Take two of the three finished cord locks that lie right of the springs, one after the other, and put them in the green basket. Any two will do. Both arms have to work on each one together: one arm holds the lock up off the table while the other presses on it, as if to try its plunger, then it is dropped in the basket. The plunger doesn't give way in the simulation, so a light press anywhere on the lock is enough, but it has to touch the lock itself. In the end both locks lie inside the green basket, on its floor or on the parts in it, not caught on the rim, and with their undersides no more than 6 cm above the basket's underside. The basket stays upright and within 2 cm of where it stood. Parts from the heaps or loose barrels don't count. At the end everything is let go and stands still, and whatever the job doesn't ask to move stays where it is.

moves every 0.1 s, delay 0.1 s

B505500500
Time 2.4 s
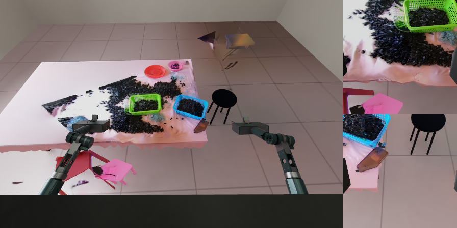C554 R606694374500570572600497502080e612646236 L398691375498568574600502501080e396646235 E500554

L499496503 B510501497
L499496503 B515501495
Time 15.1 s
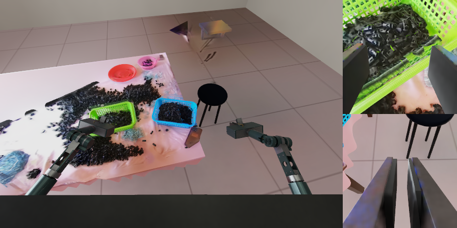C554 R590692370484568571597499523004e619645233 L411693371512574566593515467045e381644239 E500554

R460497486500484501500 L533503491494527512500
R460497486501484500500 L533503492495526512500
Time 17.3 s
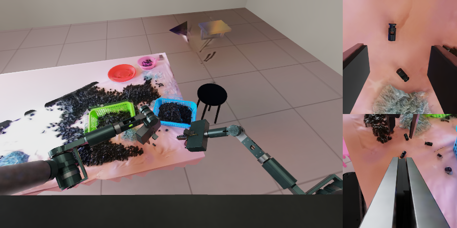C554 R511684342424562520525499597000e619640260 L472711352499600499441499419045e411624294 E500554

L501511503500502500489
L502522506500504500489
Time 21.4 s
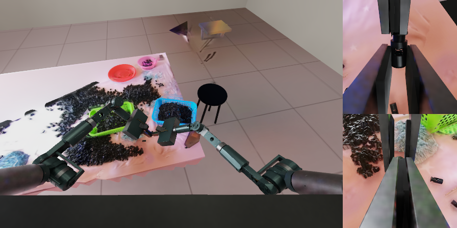C554 R475698355424562519524500597000e582634275 L472702355559579484475499403010e400628288 E500554

R498502500
R497503501e501497507
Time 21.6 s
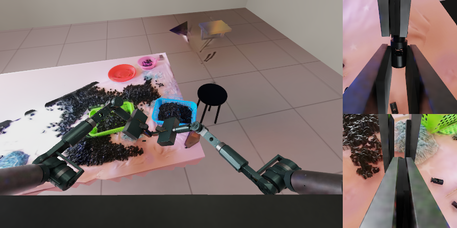C554 R475698355424562519524500597000e582634276 L472702355559579484475499403010e399628288 E500554

R496502501e501496507
R497502500
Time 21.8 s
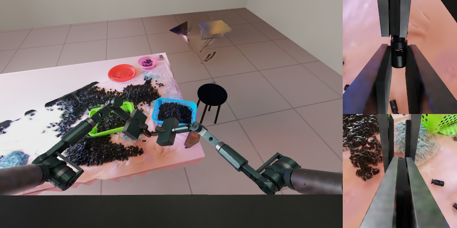C554 R474699356424562519524500597000e582633277 L471703356559579484475499403010e399628288 E500554

R500500500
R500500500
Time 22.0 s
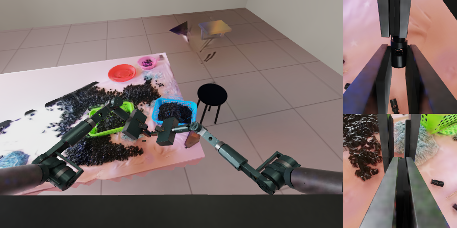C554 R474699356424562519524500597000e582633277 L471703356559579484476499403010e399628288 E500554

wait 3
R504497499 L489500507502500502500
R508494498 L478500514504499504500
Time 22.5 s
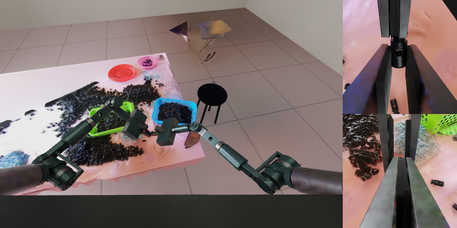C554 R474698356424561520524500597000e582633277 L471703356559580484476499403010e399628289 E500554

R512491497 L463500524506499506500
R516489496 L450502531508499509500
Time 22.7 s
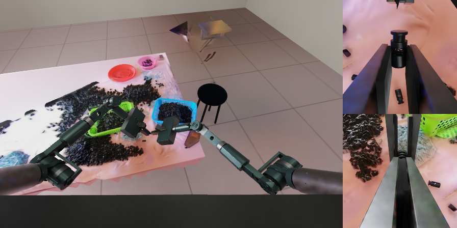C554 R475696356423561520524499597000e584634276 L466702359556582487475502403010e397627289 E500554

R518489496 L446501534509498510500
R518490496 L447501533508498509500
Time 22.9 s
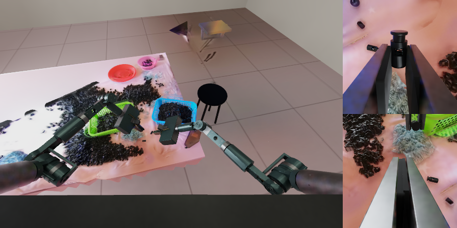C554 R479693355423561520524499597000e589635275 L454702367550586493476507403010e393625291 E500554

R519491497 L447501533508498509500
R519491497 L447500533509498509500
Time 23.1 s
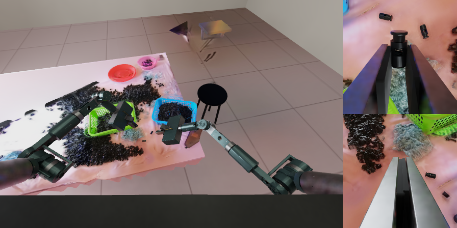C554 R483691354423561520524499597000e593636274 L443703374544590500477511403010e389623293 E500554

R520491497 L447500533509499510500
R520491497 L447501533508499510500
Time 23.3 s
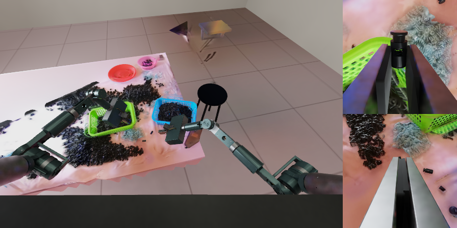C554 R487689353424561520524499597000e597637273 L432703381538592507477516404010e386621294 E500554

R517494497 L448504532508498509500
R514495498 L448508532508498509500
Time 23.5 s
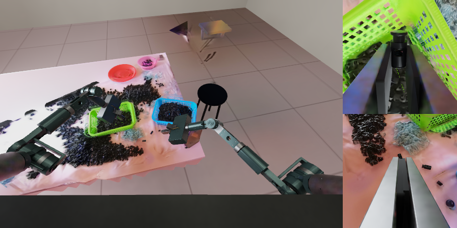C554 R491687352424561520524499597000e601637272 L420704388531594513477521405010e384618296 E500554

R509496499 L466521520505499506500
R506498499 L485532509502499502500
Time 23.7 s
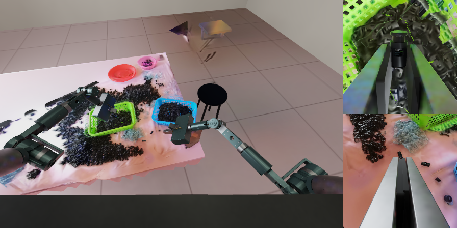C554 R493686352424561520524499597000e603638272 L410706395525595519477525406010e383615299 E500554

R503499499 L496527502
L500517499
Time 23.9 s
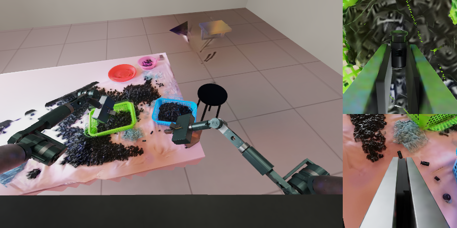C554 R494685352424561520524499597000e604638271 L407714396523595520476525406010e386612302 E500554

L500508500
L499502500
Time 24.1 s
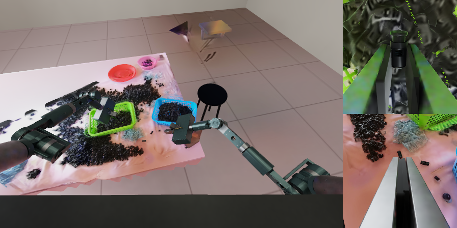C554 R494685352424561520524499597000e604638271 L407716396523595520477525406010e389611304 E500554

hold
hold
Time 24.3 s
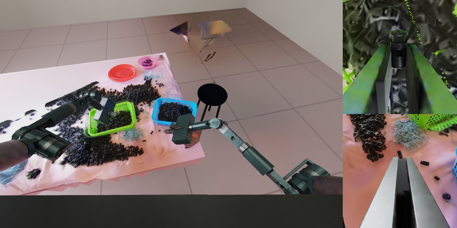C554 R494685352424561520524499597000e604638271 L407717396523595520477525406010e389611304 E500554

hold
L499501500500500501513
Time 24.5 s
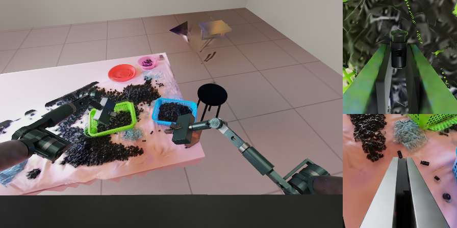C554 R494685352424561520524499597000e604638271 L407717396523595520477525406010e389610304 E500554

L500500500500500501513
hold
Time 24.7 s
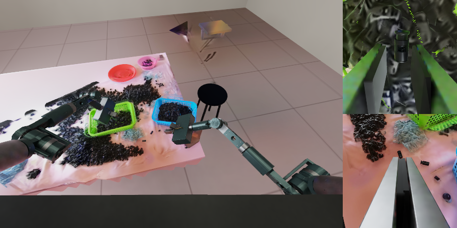C554 R494685352424561520524499597000e604638271 L407716396523595520477525406020e389610304 E500554

hold
hold
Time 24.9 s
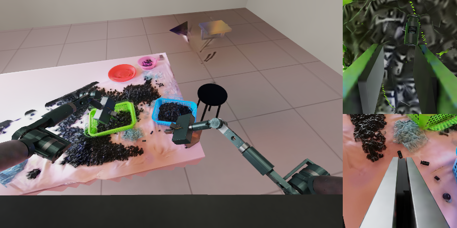C554 R494685352424561520524499597000e604638271 L407716397523595521477526406022e389611304 E500554

hold
L500485500500500500514
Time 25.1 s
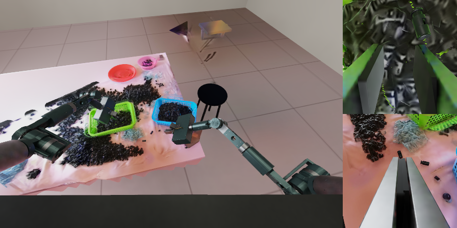C554 R494685352424561520524499597000e604638271 L407716397523595520477526406022e389611304 E500554

L500469500500500500514
L517468486498497502511
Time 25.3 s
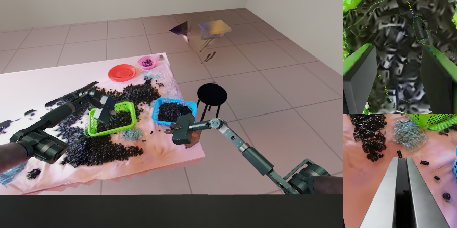C554 R494685352424561520524499597000e604638271 L408711396523595520477525406035e386613301 E500554

L535471473496494504508
L548487465494493505500
